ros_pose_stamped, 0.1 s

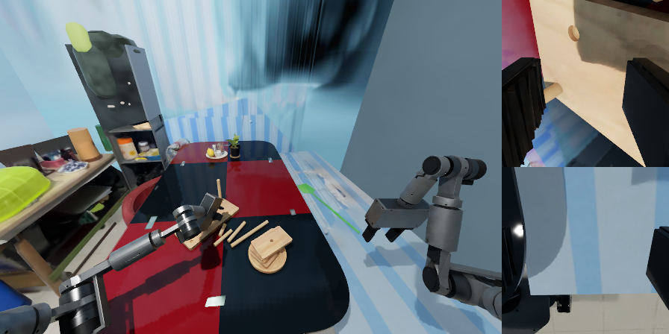R 460 -440 160, 9 2 -100, 2 -100 -2, 72. L 659 151 69, 69 -19 -70, -58 44 -69, 42. Base. Camera 79 -1 652, 87 0 -50, 0 -100 1
right_pose: {position: {x: 0.4597, y: -0.4403, z: 0.1602}, orientation: {x: -0.999, y: -0.007, z: -0.046, w: 0.008}}
right_gripper: {position: 0.0717}
left_pose: {position: {x: 0.6593, y: 0.1514, z: 0.0692}, orientation: {x: -0.453, y: 0.803, z: -0.272, w: 0.275}}
left_gripper: {position: 0.0415}
base: {forward: 0.0000, left: 0.0000, turn_left: 0.000}

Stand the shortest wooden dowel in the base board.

right_pose: {position: {x: 0.4598, y: -0.4401, z: 0.1602}, orientation: {x: -0.999, y: -0.008, z: -0.046, w: 0.008}}
left_pose: {position: {x: 0.6383, y: 0.1459, z: 0.0711}, orientation: {x: -0.597, y: 0.709, z: -0.310, w: 0.213}}
left_gripper: {position: 0.0197}
base: {forward: -0.0001, left: 0.0000, turn_left: 0.000}
